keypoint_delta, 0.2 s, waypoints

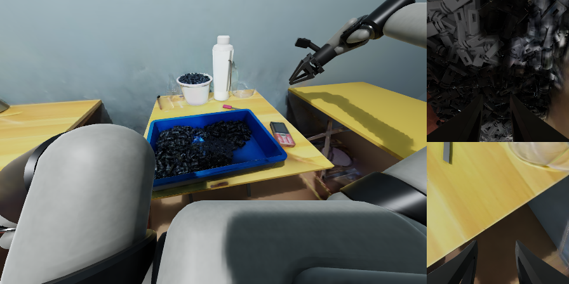R 337 178 545, -52 82 22, 40 0 92, 37. L -472 721 131, -2 100 7, -96 0 -28, 26. Base. Camera 806, 0 71 70, 100 0 0

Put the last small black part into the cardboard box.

R500500500498500496501500504 L501500500496501500505500502
